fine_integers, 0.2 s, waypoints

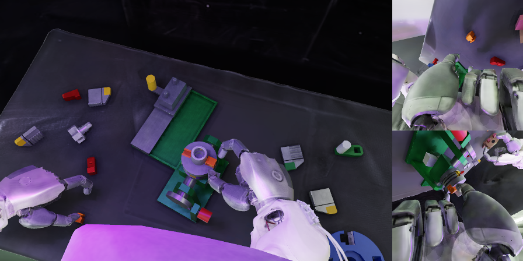R 387 9 171, 21 69 -70, -95 30 1, 29, tips -45 -74 199, -41 -109 199, -21 -75 99, -2 -79 92, 15 -87 82. L 260 282 78, -1 -38 -92, 100 -2 0, 42, tips -49 73 199, -49 125 200, -20 75 102, 0 77 96, 19 83 84. Camera 187 3 796, 38 9 -92, 24 -97 0
38692,890,17070,-14365,19599,6173,2945,-4494,-7397,19928,-4089,-10947,19885,-2098,-7528,9892,-216,-7883,9249,1476,-8699,8160,26005,28199,7769,20294,19877,-4095,4182,-4941,7251,19893,-4869,12504,20030,-1970,7471,10201,40,7657,9559,1873,8310,8443

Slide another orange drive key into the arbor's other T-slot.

38683,897,17068,-14336,19681,6094,3167,-4453,-7489,19895,-4059,-10873,19857,-2098,-7528,9893,-215,-7882,9250,1471,-8706,8155,25021,29523,6061,20624,20346,-3464,4048,-4945,7245,19894,-4867,12500,20030,-1975,7479,10193,32,7669,9546,1873,8310,8443
